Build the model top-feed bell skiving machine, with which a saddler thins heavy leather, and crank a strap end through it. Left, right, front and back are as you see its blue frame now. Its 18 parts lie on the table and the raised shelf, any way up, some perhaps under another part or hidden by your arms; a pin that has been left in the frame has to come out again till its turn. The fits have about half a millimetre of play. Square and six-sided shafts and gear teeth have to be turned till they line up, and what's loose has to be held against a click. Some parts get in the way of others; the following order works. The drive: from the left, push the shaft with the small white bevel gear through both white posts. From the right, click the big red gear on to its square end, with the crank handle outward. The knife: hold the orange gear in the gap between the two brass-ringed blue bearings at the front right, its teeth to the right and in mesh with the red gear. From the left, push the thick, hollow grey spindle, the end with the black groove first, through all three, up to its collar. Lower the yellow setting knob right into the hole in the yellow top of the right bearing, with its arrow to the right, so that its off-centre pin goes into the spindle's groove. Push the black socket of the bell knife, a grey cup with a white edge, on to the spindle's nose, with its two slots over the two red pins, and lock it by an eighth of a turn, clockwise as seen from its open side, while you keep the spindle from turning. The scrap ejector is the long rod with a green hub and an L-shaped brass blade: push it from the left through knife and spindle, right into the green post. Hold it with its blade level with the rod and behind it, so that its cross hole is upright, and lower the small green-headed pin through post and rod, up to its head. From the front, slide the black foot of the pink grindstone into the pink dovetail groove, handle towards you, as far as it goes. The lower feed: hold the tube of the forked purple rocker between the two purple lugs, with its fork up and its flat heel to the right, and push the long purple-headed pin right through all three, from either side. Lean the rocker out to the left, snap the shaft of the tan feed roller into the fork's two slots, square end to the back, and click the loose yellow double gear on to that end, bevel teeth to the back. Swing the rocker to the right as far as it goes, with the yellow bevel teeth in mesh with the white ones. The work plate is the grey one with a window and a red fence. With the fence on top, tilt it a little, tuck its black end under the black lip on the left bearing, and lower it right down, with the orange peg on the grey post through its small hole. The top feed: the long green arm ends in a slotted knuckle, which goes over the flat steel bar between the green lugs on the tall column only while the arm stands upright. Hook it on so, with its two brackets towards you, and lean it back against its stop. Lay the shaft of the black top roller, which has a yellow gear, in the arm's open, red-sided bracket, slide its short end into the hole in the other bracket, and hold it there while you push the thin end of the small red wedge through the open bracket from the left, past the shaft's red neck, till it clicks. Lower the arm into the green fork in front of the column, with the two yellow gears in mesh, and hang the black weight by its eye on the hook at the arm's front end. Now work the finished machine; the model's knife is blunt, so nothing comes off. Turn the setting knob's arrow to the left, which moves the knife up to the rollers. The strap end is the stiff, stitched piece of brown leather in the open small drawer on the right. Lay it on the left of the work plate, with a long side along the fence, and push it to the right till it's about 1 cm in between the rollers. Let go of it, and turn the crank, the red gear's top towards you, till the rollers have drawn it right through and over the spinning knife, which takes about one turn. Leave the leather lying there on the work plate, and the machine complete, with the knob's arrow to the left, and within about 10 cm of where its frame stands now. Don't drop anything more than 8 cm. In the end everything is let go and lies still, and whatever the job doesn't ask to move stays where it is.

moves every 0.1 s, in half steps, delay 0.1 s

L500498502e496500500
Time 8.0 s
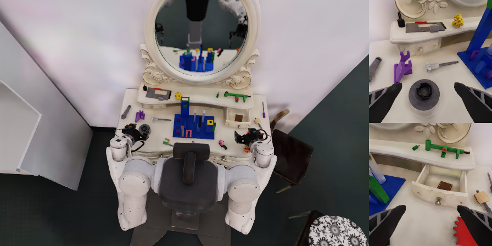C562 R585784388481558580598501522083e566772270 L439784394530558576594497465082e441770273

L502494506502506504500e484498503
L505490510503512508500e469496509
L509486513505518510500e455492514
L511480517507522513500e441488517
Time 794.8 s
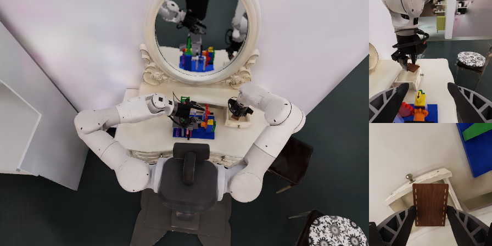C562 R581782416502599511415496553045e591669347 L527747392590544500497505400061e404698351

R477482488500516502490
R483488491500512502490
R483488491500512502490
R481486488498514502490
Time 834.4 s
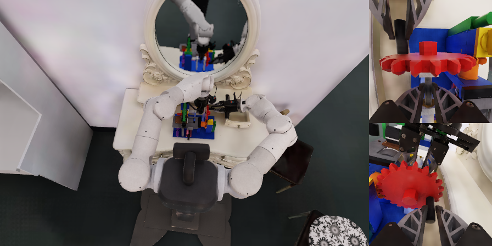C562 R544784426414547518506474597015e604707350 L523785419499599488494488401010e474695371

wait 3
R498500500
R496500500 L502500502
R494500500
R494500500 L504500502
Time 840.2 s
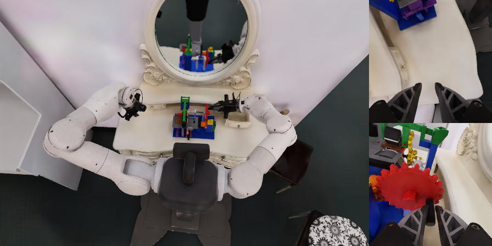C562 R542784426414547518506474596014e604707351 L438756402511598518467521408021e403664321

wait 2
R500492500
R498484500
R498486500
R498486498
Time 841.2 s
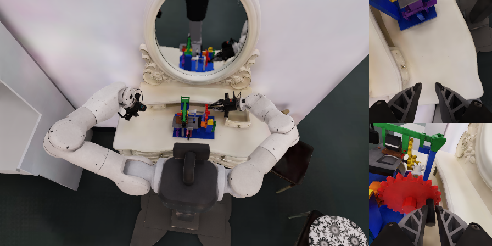C562 R542780426414548518506474596014e605704349 L438756402511598519467521408021e403664321

R497488492
R497490490
R499488486
R499492488
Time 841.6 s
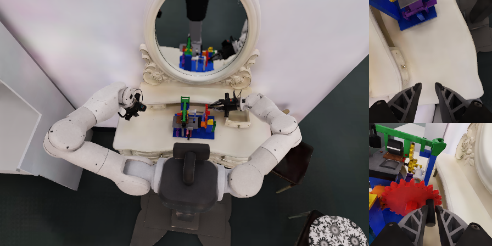C562 R542777424414547518506474596014e607702347 L438756402511598519467521408021e403664321

R499494488
R499494484
R499496486
R499498488
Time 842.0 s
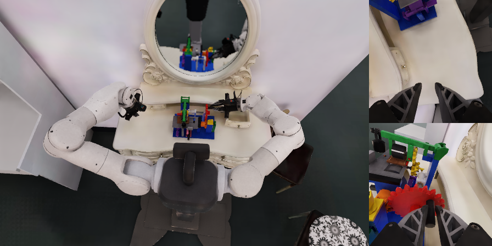C562 R542775422414547518506474596014e609701346 L438756402511598519467521408021e403664321

R501500490
R501500488
R501500488
R501502490
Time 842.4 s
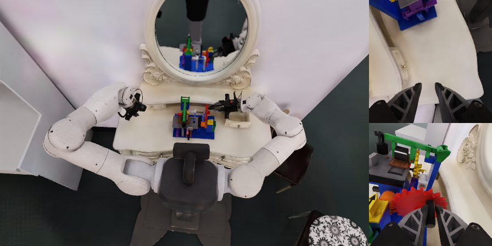C562 R541775420414547518506474596014e610700344 L438756402511598519467521408021e403664321

R501502490
R501504490
R501504488
R501504488
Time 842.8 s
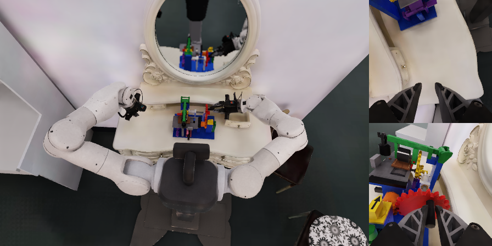C562 R541775419414547518506474596014e611699343 L438756402511598519467521408021e403664321

R501504490
R501504494
R502504496
R502504498
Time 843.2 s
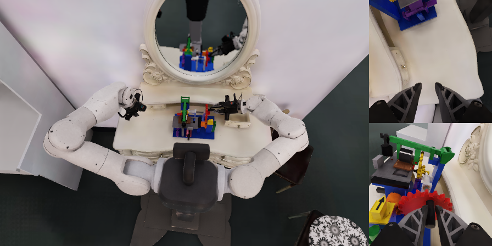C562 R541775418414547518506474596014e611699343 L438756402511598519467521408021e403664321

R504504498
R504504498
R504504498
R502504498
R502504498
R502502498
R502502498
hold
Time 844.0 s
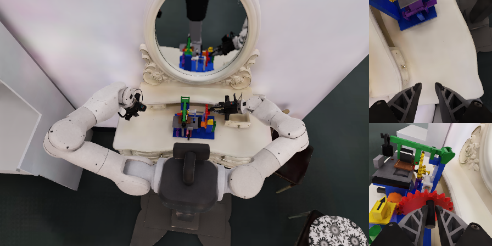C562 R541775417414547518506474596014e611699342 L438756402511598519467521408021e403664321

R502502500
R502502500
hold
R501504492
R501506484
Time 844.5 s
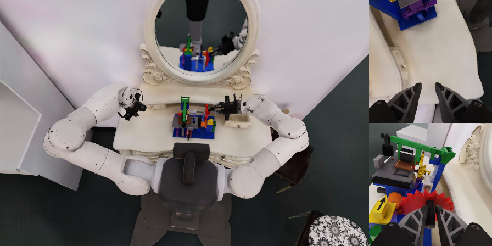C562 R541775417414547518506474596014e612699342 L438756402511598519467521408021e403664321

R499504486
R499506488
R499508486
R499508488
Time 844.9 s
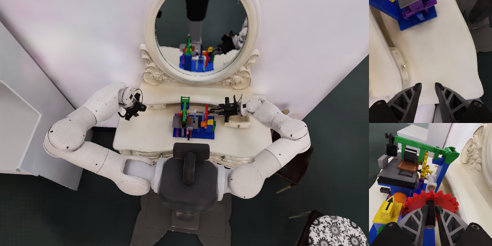C562 R541776414414547518506474596014e613699341 L438756402511598519467521408021e403664321

R499510488
R499510490
R499508492
R499508492
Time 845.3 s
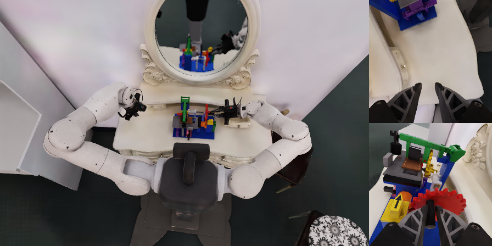C562 R541778412414548517505475597014e613699340 L438756402511598519467521408021e403664321

R500510494
R500510494
R500510496
R500508498
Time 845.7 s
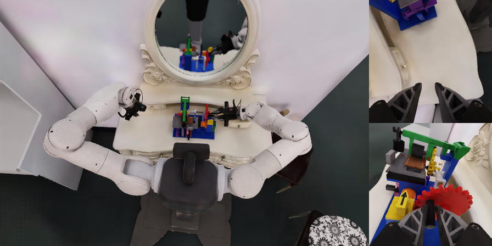C562 R541780410414548517506475597014e614700339 L438756402511598519467521408021e403664321

R500508498
R500508498
R500508498
R500508500
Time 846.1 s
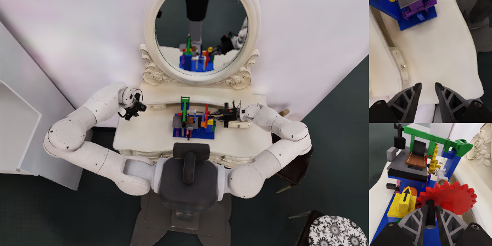C562 R541782410414548518506475597014e614701340 L438756402511598519467521408021e403664321

R500508500
R500508500
R500508500
R500508502
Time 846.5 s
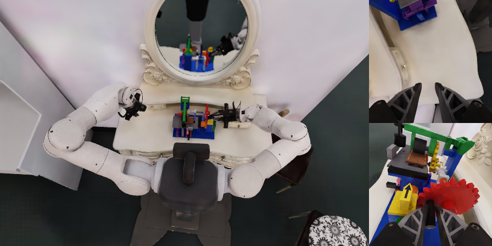C562 R541783410414547518506475597014e613702340 L438756402511598519467521408021e403664321

R500510502
R500510502
R500510502
R500508502
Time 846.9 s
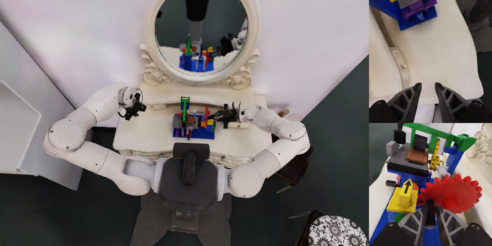C562 R541785410414547518506475597014e613702341 L438756402511598519467521408021e403664321

R500504502
hold
hold
hold
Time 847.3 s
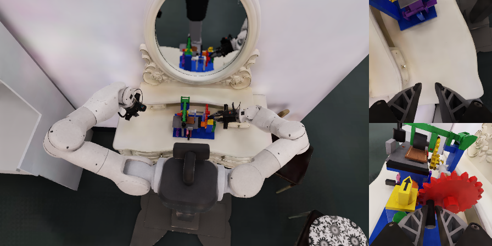C562 R541786410414547518506475597014e613703341 L438756402511598519467521408021e403664321

hold
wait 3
R498506504
R499514506
R499512506
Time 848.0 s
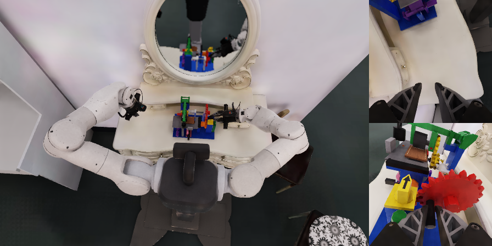C562 R541787411414548518506474596014e612703342 L438756402511598519467521408021e403664321

R497510508
R497512510
R497508506
R497506508
